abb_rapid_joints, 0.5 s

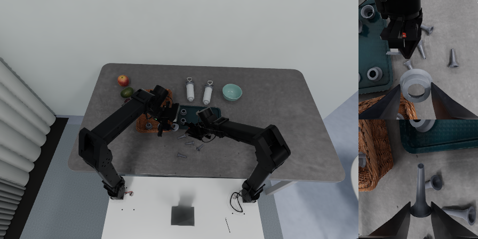R joints 36 96 54 -14 -20 53, 290 -22 70, 21 59 -78, -12 -77 -62, 21. L joints -32 93 84 -61 24 68, 272 55 181, 3 -50 -87, -97 19 -15, 31. Camera -185 22 953, 54 0 -84, 2 -100 1
T_ROB_R: MoveAbsJ [35.9,95.9,54.4,-13.6,-20.0,53.2], vmax, fine, tool0;
T_ROB_R: g_MoveTo 20.6;
T_ROB_L: MoveAbsJ [-32.4,92.9,83.6,-61.1,24.1,68.3], vmax, fine, tool0;
T_ROB_L: g_MoveTo 31.3;

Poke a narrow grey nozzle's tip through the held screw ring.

T_ROB_R: MoveAbsJ [36.3,91.6,43.3,10.1,-28.2,0.5], vmax, fine, tool0;
T_ROB_R: g_MoveTo 0.0;
T_ROB_L: g_MoveTo 0.0;
